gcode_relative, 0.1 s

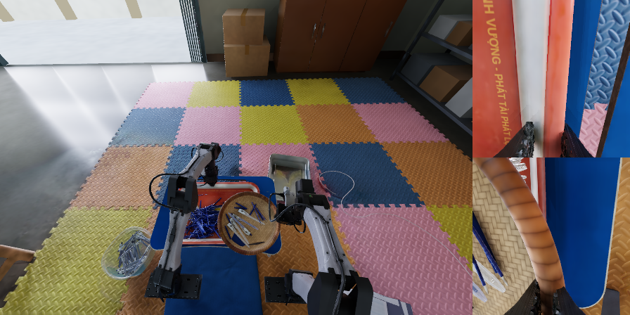R 233 -179 124, 17 40 -90, -1 -91 -41, 9. L 454 129 23, -11 2 -99, 99 4 -11, 20. Camera -51 -34 862, 63 4 -77, 3 -100 -2

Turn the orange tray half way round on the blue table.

T1 G91 G1 X0.0 Y0.0 Z0.0 A0.0 B0.0 C0.0 S0.0
T2 G91 G1 X0.0 Y-0.6 Z-0.3 A-0.1 B0.2 C0.0 S0.0
